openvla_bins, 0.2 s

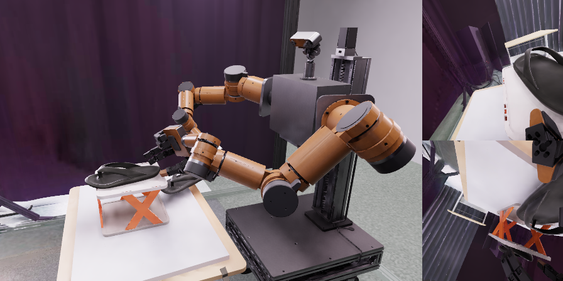R -67 153 1512, -75 58 -31, -37 1 93, 38, tips -88 -71 151, -130 -152 141, -57 -109 136, -37 -90 42, -19 -109 35. L -218 103 1220, -66 70 -27, -71 -48 51, 116, tips -93 59 160, -151 180 145, -127 202 140, -37 90 43, -18 109 36. Base. Camera 729, 0 -94 -34

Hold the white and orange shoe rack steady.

128 128 128 128 128 128 50 128 128 128 128 128 128 128 128 128 128 128 128 128 128 128 128 129 128 127 131 121 193 128 128 128 128 128 128 128 128 128 128 128 128 128 128 128 128 128 128
